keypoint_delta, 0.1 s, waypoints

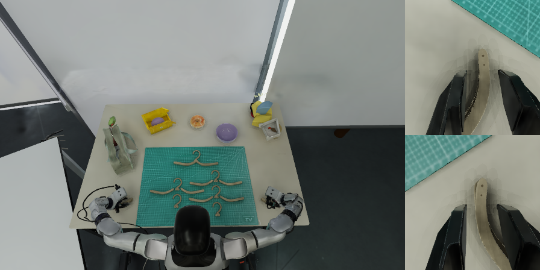R 336 1150 351, -46 85 25, 49 1 87, 28. L -388 1155 350, 48 81 33, 56 0 -83, 29. Camera 1179, 0 84 55, 100 0 0

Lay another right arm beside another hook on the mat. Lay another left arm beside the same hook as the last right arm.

R499502500502501502497501495 L502503501499499502504499495
